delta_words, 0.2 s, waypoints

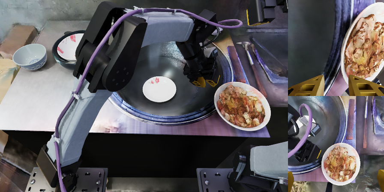R 289 238 376, 0 87 49, 100 -1 2, 93. L 207 485 402, 53 83 -18, 75 -56 -36, 24. Camera 559, -1 81 59, 100 2 0

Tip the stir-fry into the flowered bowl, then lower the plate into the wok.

L right 4 down 1 near 8 tipnear 3 cw 1 close 1
